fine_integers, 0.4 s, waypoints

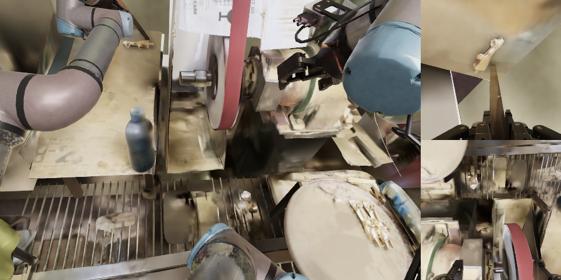R 373 -279 424, 48 2 -88, -2 100 1, 88. L 1046 154 227, 69 -44 -58, 70 62 35, 21. Camera -6 5 722, 60 -20 -77, -12 -98 15
37287,-27943,42398,-182,26415,174,8759,104562,15365,22749,10651,19139,-699,2127

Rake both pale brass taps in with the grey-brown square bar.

37286,-27943,42400,-182,26415,174,8760,105468,15459,23400,5785,21226,-2277,0
